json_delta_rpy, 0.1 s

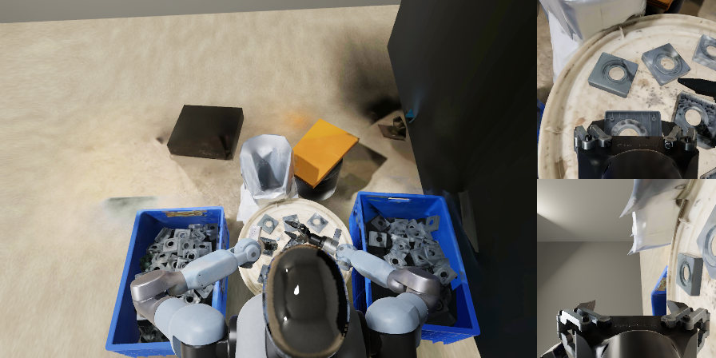R 509 -10 136, 49 87 0, 0 0 -100, 103. L 472 70 55, 47 -24 -85, -32 -94 8, 81. Camera -100 46 1399, 57 0 -82, -3 -100 -3

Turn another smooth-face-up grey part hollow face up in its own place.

{"left": {"position": {"x": 1.0, "y": 1.7, "z": -10.4}, "rotation": {"roll": 1.2, "pitch": -0.2, "yaw": 0.0}, "grip": 0.38}}
